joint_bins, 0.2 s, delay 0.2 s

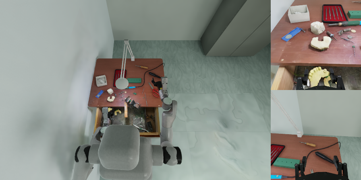R joints 11 8 2 -117 8 52 8, 563 -226 218, 96 15 -25, 16 -99 0, 70. L joints 35 19 17 -133 -22 30 35, 352 201 12, 86 7 -51, 8 -100 0, 55. Camera 25 -49 1140, 43 1 -90, 1 -100 -1

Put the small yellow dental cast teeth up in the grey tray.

128 128 128 128 128 128 128 255 112 127 142 149 129 135 118 55
